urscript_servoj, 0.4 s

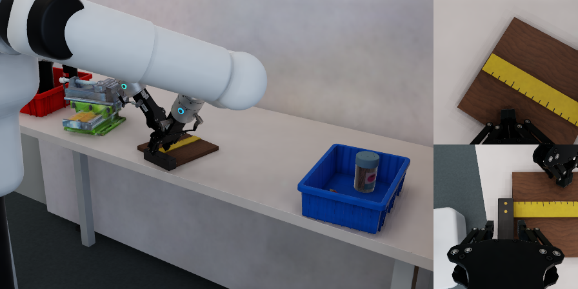R joints 67 30 -88 -75 39 30 37, 473 -2 43, 10 58 -81, 99 -16 0, 33. L joints -59 19 65 -48 -21 31 -45, 582 62 22, 24 -50 -83, -90 -43 -1, 0. Camera -476 -856 609, 74 54 -40, 59 -81 0
servoj([1.1673, 0.5298, -1.5372, -1.3123, 0.6891, 0.5199, 0.6514]) # right
rq_move(137) # right
servoj([-1.0226, 0.3290, 1.1285, -0.8384, -0.3741, 0.5332, -0.7928]) # left
rq_move(255) # left

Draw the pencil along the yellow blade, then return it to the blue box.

servoj([1.2465, 0.7274, -1.4882, -1.4885, 0.7301, 0.6311, 0.6702]) # right
rq_move(140) # right
servoj([-1.0158, 0.3257, 1.1376, -0.8286, -0.3700, 0.5392, -0.7941]) # left
